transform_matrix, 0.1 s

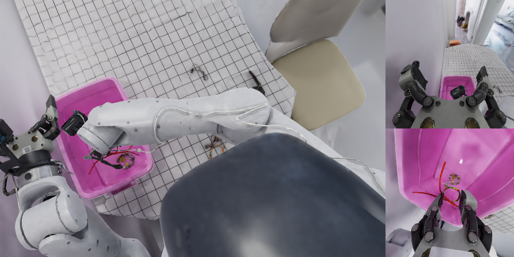R 387 220 197, 5 26 -96, 51 -84 -20, 40. L 472 289 490, 99 0 -12, 0 -100 0, 121. Camera 186 25 1043, 16 -8 -98, -43 -90 0
right matrix: 0.860 0.509 0.049 0.387 0.480 -0.837 0.263 0.220 0.175 -0.203 -0.963 0.197; gripper: 0.040
left matrix: 0.121 0.000 0.993 0.472 0.000 -1.000 0.000 0.289 0.993 0.000 -0.121 0.490; gripper: 0.121

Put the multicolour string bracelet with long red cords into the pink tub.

right matrix: 0.820 0.567 0.076 0.371 0.533 -0.805 0.260 0.227 0.208 -0.172 -0.963 0.131; gripper: 0.036
